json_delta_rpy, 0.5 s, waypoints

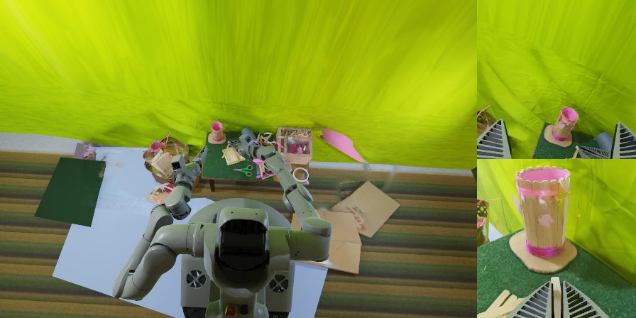R 700 74 24, 54 63 -56, 76 -64 0, 9. L 447 237 337, 92 1 -39, 14 -94 30, 119. Camera -156 17 1366, 49 1 -87, 5 -100 2

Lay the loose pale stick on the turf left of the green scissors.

{"right": {"position": {"x": -68.6, "y": 39.9, "z": 18.8}, "rotation": {"roll": -0.1, "pitch": 0.2, "yaw": 2.1}, "grip": 0.03}}
